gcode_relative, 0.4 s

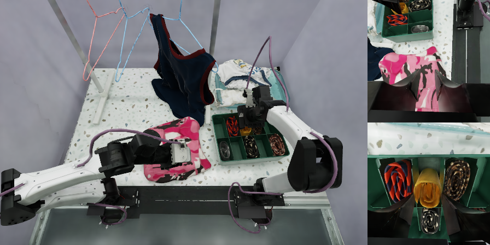R 305 -281 84, 39 4 -92, 11 -99 0, 54. L 111 13 202, 17 -85 -50, -98 -9 -17, 30. Camera -107 12 854, 48 0 -87, 0 -100 0

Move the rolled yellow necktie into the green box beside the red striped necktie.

T1 G91 G1 X1.1 Y-0.5 Z41.0 A0.0 B-0.3 C0.0 S13.4
T2 G91 G1 X0.0 Y0.0 Z0.0 A0.0 B0.0 C0.0 S30.3
